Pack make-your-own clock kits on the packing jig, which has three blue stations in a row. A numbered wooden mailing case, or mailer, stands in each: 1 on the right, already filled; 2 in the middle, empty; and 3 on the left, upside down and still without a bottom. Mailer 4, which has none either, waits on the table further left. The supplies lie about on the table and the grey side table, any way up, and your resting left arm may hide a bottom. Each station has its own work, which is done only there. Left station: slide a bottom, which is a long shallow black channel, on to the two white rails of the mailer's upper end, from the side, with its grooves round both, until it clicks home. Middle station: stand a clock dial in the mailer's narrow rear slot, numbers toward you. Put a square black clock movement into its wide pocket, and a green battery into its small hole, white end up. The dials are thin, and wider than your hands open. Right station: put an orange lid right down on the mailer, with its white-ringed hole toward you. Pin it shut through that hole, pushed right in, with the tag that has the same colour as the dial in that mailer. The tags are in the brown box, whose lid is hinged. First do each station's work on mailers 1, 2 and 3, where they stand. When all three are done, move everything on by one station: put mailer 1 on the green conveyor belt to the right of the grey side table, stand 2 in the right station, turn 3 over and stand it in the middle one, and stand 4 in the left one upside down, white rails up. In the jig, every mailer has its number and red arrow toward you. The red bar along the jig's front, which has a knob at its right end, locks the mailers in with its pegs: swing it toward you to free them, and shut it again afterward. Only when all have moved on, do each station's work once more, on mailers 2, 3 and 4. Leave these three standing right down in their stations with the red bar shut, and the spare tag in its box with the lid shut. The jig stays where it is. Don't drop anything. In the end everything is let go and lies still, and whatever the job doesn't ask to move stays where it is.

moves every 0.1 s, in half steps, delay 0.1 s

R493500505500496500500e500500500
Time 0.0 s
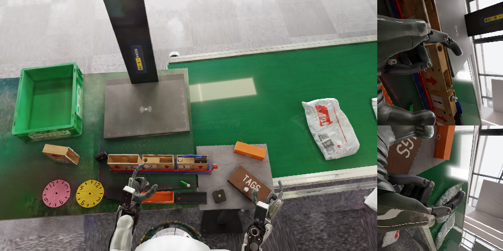C564 R576783310467507594584456532091e550774212 L457776319591489540541511410092e428770220

R470498518496486500500e502502504
R435498534492472499500e503502506
R404496543488460497500e503504510
R377500547481450494500e506504513
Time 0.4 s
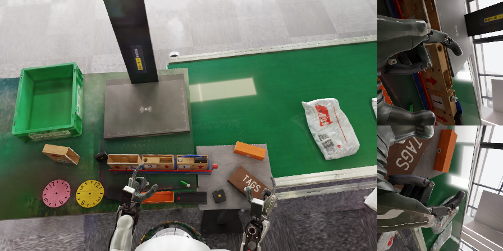C564 R567783314454511588578458546091e550774213 L457776319591489540541511410092e428770220

R356504541474442487500e508504515
R342512528469440479500e508506517
R340524510466440470500e508506519
R348536491463442458500e508506519
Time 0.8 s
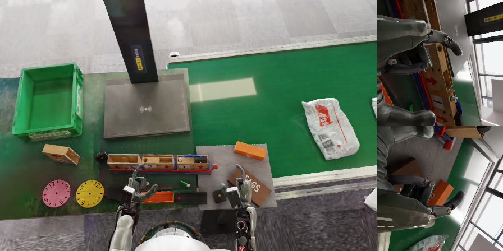C564 R536786320426535558547465581091e551775215 L457776319591489540541511410092e428770220

R368548475464448448500e510506519
R393554464467456441500e510504519
R425558458470466435500e510504519
R457554459476474430500e510504517
